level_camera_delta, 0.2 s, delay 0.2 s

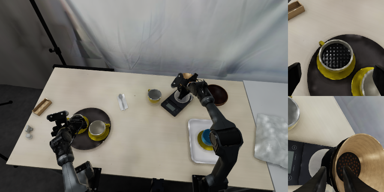R 242 810 616, -10 79 61, 56 -46 69, 22. L -361 834 385, -25 68 69, 94 0 35, 99. Camera 1023, 1 83 56, 100 -2 0

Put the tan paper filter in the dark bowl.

R501499501501500500495 L500500500500500500501
